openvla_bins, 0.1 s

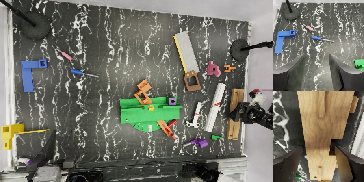R 522 123 816, -16 -22 96, 98 7 17, 62. L -206 123 435, -3 -98 20, 98 0 17, 43. Camera 723, 18 6 -98

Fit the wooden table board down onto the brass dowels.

128 128 129 128 128 128 175 128 128 128 128 128 128 122
